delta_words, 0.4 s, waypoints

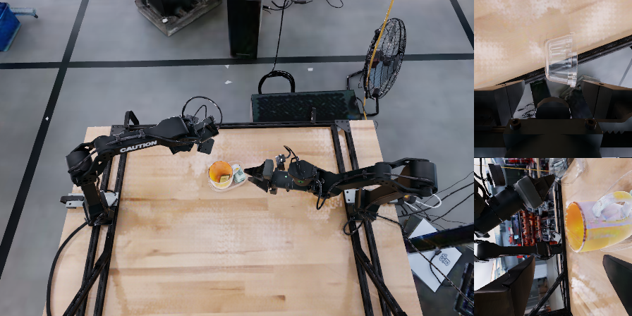R 33 846 309, -95 23 23, 23 97 -5, 63. L -187 863 459, -14 84 52, -94 -27 19, 73. Camera 996, -1 91 40, 100 1 0

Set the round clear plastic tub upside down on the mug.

R open 1 L left 2 down 5 away 11 tipnear 2 ccw 5 tipleft 4 open 1
